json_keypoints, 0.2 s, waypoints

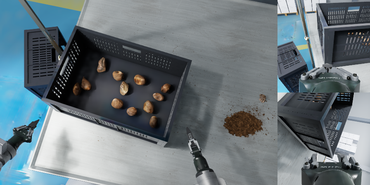R 388 -367 263, 84 39 -39, 25 36 90, 56. L 321 304 148, 79 -21 -58, -27 -96 -2, 0. Camera 200 -196 1350, 28 6 -96, 20 -98 0
{"right": {"points": [287.5, -414.1, 309.3, 378.4, -381.1, 228.7, 397.2, -353.5, 297.1]}, "left": {"points": [226.2, 329.4, 217.8, 317.8, 294.5, 147.9, 323.3, 313.7, 148.3]}}

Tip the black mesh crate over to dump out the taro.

{"right": {"points": [295.8, -389.3, 315.7, 392.4, -360.8, 240.2, 392.1, -310.2, 297.4]}, "left": {"points": [233.9, 313.4, 218.6, 326.0, 277.2, 149.9, 331.5, 296.4, 150.1]}}
